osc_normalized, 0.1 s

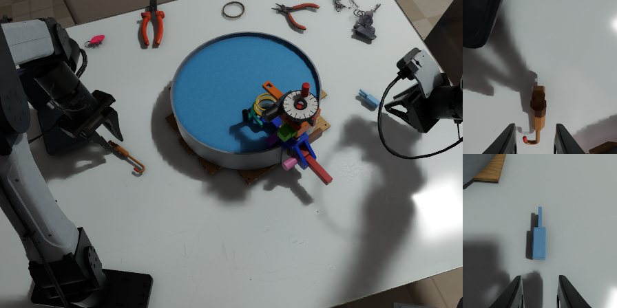R 413 -210 42, 42 57 -70, 78 -62 -4, 26. L 281 340 33, -21 -35 -91, 87 -50 -1, 27. Camera -88 -1 737, 46 12 -88, 13 -99 -7

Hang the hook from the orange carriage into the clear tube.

[0.000, 0.000, 0.000, 0.000, 0.000, 0.000, 0.49, 0.002, -0.004, -0.014, 0.000, 0.000, 0.000, 0.42]
